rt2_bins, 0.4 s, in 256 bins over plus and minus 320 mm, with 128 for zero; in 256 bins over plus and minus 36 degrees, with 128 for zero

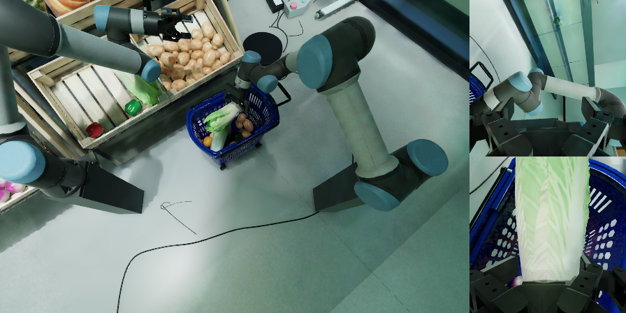R 397 -29 416, -37 30 -88, 63 77 -1, 72. L 499 121 822, 10 -97 -24, -19 -25 95, 85. Camera -221 -29 1475, 33 -1 -94, -1 -100 0

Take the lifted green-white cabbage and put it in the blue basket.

0 132 115 62 76 147 124 156 128 128 128 128 128 128 0
